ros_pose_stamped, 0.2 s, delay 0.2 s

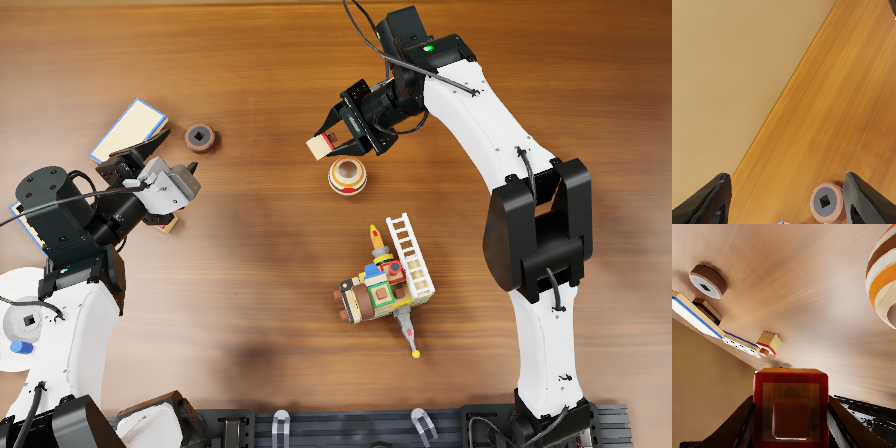R 416 37 125, -14 74 -66, -74 -52 -43, 31. L 368 244 196, 81 -51 -27, -54 -49 -68, 55. Camera 33 30 903, 31 0 -95, -2 -100 0
right_pose: {position: {x: 0.4157, y: 0.0373, z: 0.1255}, orientation: {x: -0.843, y: 0.345, z: 0.225, w: 0.346}}
right_gripper: {position: 0.0311}
left_pose: {position: {x: 0.3678, y: 0.2437, z: 0.1961}, orientation: {x: -0.622, y: 0.499, z: -0.599, w: 0.069}}
left_gripper: {position: 0.0550}

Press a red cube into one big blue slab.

right_pose: {position: {x: 0.3622, y: 0.0693, z: 0.1676}, orientation: {x: -0.787, y: 0.390, z: 0.340, w: 0.335}}
right_gripper: {position: 0.0204}
left_pose: {position: {x: 0.3511, y: 0.2224, z: 0.1833}, orientation: {x: -0.520, y: 0.576, z: -0.625, w: 0.084}}
left_gripper: {position: 0.0547}
